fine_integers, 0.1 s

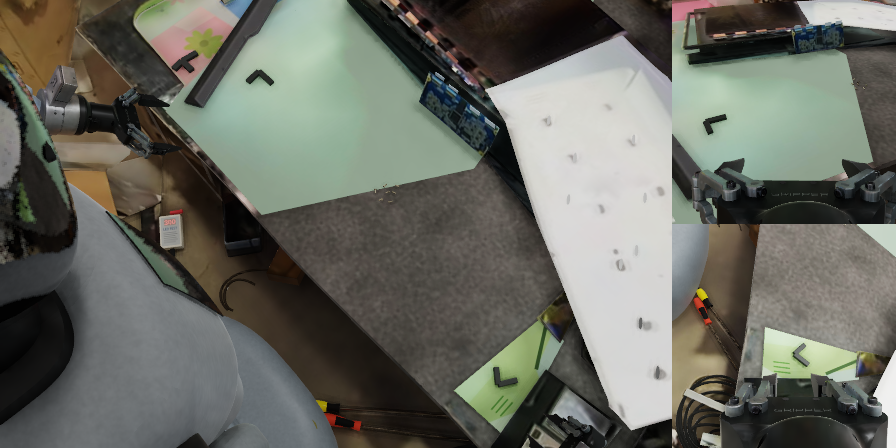R 389 -357 182, 21 42 -88, 95 12 28, 37. L 288 463 150, 75 -29 -60, -36 -93 0, 103. Camera 105 -222 1100, 27 31 -91, 76 -65 0
38901,-35715,18232,-18813,-22733,-7108,3687,28809,46289,14954,26289,-4853,13113,10340

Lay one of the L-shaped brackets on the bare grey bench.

41540,-33612,16779,-16203,-25446,-5423,2129,28809,46289,14954,26289,-4853,13113,10340
